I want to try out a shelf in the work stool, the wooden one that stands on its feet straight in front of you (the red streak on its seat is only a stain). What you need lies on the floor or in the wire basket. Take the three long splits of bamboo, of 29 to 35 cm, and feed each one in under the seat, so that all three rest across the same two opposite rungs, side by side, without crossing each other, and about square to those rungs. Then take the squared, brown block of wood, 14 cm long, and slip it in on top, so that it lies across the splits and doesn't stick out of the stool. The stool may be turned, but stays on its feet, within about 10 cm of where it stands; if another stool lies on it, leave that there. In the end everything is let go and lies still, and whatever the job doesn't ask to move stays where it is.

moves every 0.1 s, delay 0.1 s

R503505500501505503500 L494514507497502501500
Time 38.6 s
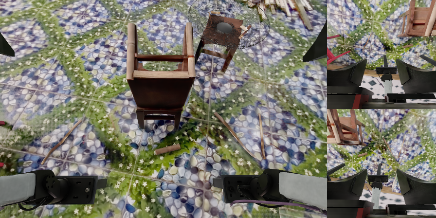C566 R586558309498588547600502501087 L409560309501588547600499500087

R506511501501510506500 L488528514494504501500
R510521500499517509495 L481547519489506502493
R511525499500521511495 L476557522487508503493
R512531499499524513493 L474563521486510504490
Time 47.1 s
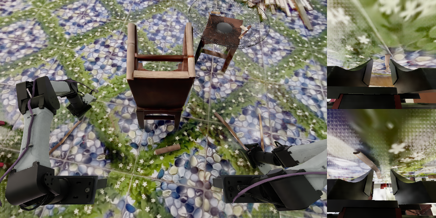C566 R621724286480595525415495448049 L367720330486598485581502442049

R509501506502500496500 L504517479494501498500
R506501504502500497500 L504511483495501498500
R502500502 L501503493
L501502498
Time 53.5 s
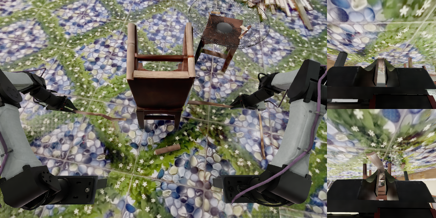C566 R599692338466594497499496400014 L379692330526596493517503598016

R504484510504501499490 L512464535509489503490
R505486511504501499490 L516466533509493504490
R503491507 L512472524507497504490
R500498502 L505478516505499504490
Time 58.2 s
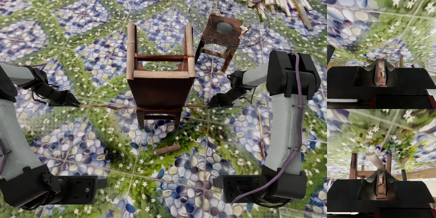C566 R565690337466594495511499401014 L385685335525597499506500600016

R460479518506502500490
R461479518506502500490
R464479517506503500490
R471480516505503499490
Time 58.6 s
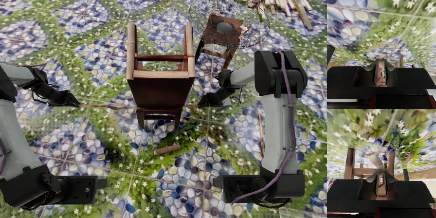C566 R552689338466594495512499401014 L385685335525597499506500600016

R476481515505503499490
R488488510503502499490
R497494505501502499490
R502494505
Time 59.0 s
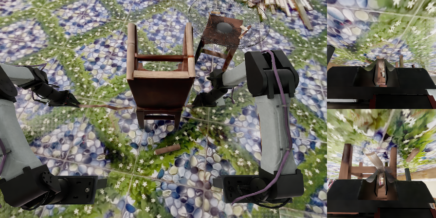C566 R544689338467594495511499401014 L386685335525597499506500600016

R502494505
R501493505
R501493505
R501494505
R501494505
R501494505
R501494505
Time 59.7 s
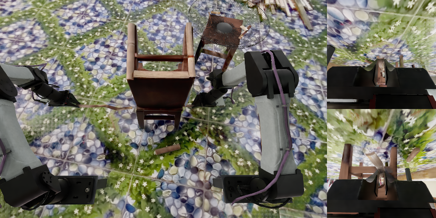C566 R544689338467594495510498400014 L386685335525597499506500600016

R501494504
R501495504
R501497502
R501501499
R501502497
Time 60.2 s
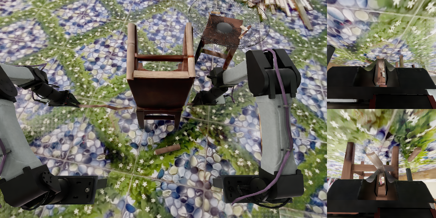C566 R544687340467594497510500400014 L386685335525597499506500600016

R501502497
R501502498
R500501498
R500501497
R500501498
R500501498
hold
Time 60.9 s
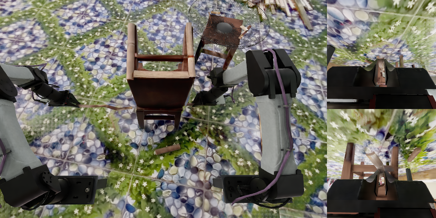C566 R544687339467594497510500400014 L386685335525597499506500600016

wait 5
R497501499
R494500500
R492500501500501500490
R491500502
R491500502
R490500504501501499490
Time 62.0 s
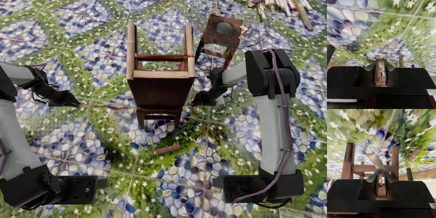C566 R543687339467594497509499400014 L385685335525597499506500600016

R491499506502501499490
R491499508503501499490
R491498510504500500490
R490498512505500500490
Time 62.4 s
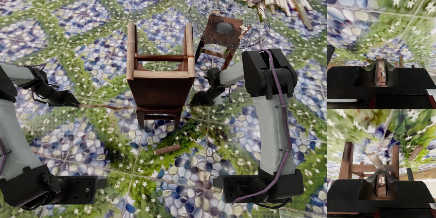C566 R541688339468595496508498400014 L385685335525597499506500600016

R489498513505500500490
R488498514506500500490
R488497515507500500490
R488497515507501500490
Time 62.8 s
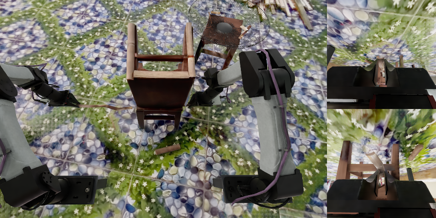C566 R539688338469595496509498400014 L385685335525597499506500600016

R488497514506501500490
R488496512505501500490
R488496511505500501490
R488495509505500501490
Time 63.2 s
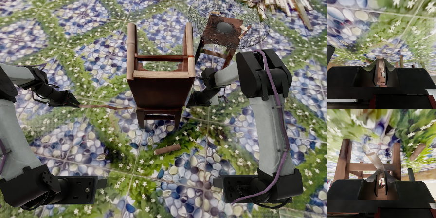C566 R536688338469595496508499400014 L385685335525597499506500600016

R489495508505500501490
R489494507505500501490
R489494505505500501490
R489493505505500501490
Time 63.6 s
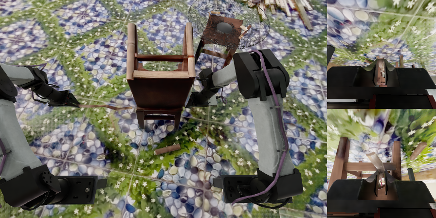C566 R534688337469595496508498400014 L385685335525597499506500600016

R491492508506500501490
R490492509506500501490
R490493508506501502490
R488493507506501502490
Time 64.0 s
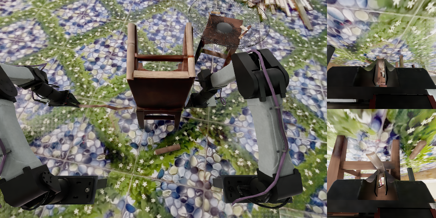C566 R532688336469595496508498400014 L385685335525597499506500600016

R488494506506500502490
R489495507506500502490
R491497507506500502490
R493498506505500502490
